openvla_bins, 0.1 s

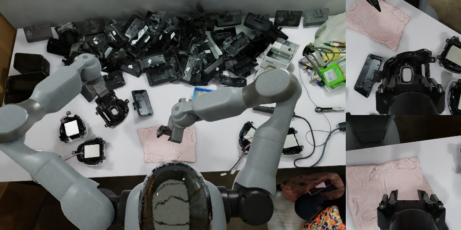R -45 112 1219, -32 39 87, -94 -27 -22, 51. L -281 -23 1219, 16 52 84, -79 57 -20, 45. Camera 1283, -1 -34 -94

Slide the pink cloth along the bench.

118 129 130 133 124 117 112 128 128 128 128 128 128 0
